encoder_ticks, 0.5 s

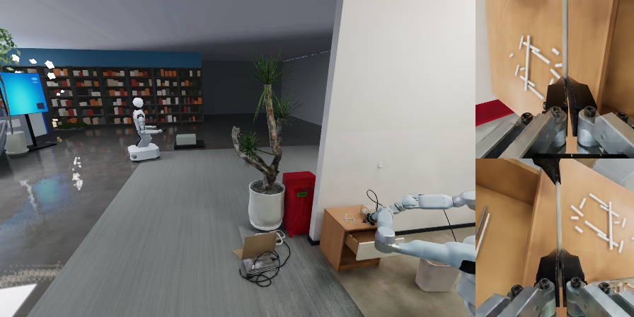R joints 41 73 -93 65 61 3 -30, 678 104 429, 32 69 -65, 86 6 50, 3. L joints -24 -36 59 -98 -8 39 36, 669 189 434, 70 -15 -70, -71 -4 -70, 3. Camera -629 1500 1481, 93 -20 -32, -22 -98 0
2518,2875,988,2788,2744,2078,1708,3,1777,1640,2721,933,1952,2494,2458,3

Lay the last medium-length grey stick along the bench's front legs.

2486,2743,1015,2890,2811,2037,1761,0,1695,1500,2783,1054,1996,2403,2627,0
